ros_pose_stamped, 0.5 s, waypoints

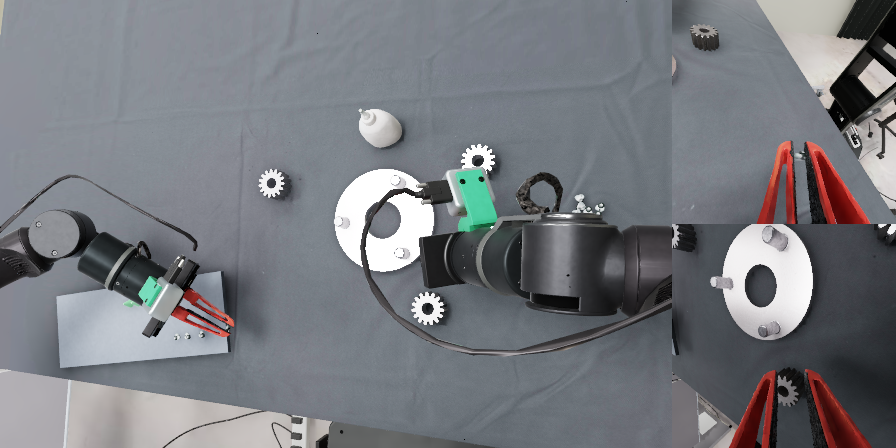R 312 -89 89, 7 53 -85, 17 -84 -51, 18. L 217 204 81, -48 -76 -44, -88 41 25, 8. Camera 298 -197 703, 8 36 -93, 3 -93 -36
right_pose: {position: {x: 0.3120, y: -0.0892, z: 0.0888}, orientation: {x: -0.958, y: -0.073, z: -0.057, w: 0.271}}
right_gripper: {position: 0.0182}
left_pose: {position: {x: 0.2172, y: 0.2036, z: 0.0815}, orientation: {x: 0.511, y: -0.679, z: 0.184, w: 0.495}}
left_gripper: {position: 0.0082}

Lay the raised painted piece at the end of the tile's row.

right_pose: {position: {x: 0.3801, y: -0.2203, z: 0.0554}, orientation: {x: -0.991, y: -0.127, z: -0.013, w: 0.025}}
right_gripper: {position: 0.0183}
left_pose: {position: {x: 0.1920, y: 0.3126, z: 0.0674}, orientation: {x: 0.677, y: -0.715, z: -0.012, w: 0.172}}
left_gripper: {position: 0.0000}
